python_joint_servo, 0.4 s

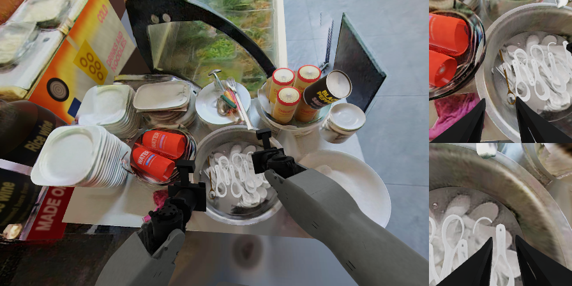R joints -43 -12 65 54 -69 -36 -27, 731 33 84, 52 16 -84, 29 -96 -1, 32. L joints 6 33 -24 -102 65 47 -42, 589 239 173, 61 0 -79, 1 -100 1, 42. Torso joints -142. Base. Camera 467 89 737, 42 17 -89, 11 -98 -14
right.servo_j([-0.758, -0.201, 1.136, 0.944, -1.204, -0.625, -0.463])
right.gripper.move(0.032)
left.servo_j([0.100, 0.581, -0.423, -1.775, 1.129, 0.814, -0.726])
left.gripper.move(0.042)
torso.move(-0.142)
base.move(0.000, 0.000, 0.000)

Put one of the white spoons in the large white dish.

right.servo_j([-0.766, -0.173, 1.151, 0.879, -1.189, -0.600, -0.426])
left.gripper.move(0.041)
